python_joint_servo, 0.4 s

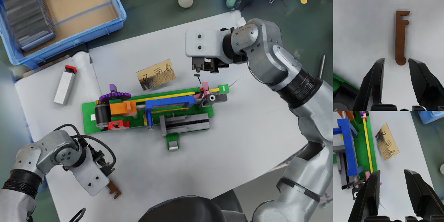R joints -95 -67 57 11 37 44 68, 354 -126 192, 25 49 -84, 94 -31 9, 31. L joints -101 74 -112 5 -14 -45 -68, 197 170 57, -34 -15 -93, -40 92 0, 32. Camera 155 4 824, 17 -5 -98, -30 -95 0
right.servo_j([-1.650, -1.162, 0.999, 0.190, 0.654, 0.762, 1.192])
right.gripper.move(0.031)
left.servo_j([-1.768, 1.296, -1.957, 0.093, -0.239, -0.782, -1.181])
left.gripper.move(0.032)

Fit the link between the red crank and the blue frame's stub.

right.gripper.move(0.032)
left.servo_j([-1.741, 1.279, -1.960, 0.151, -0.221, -0.825, -1.168])
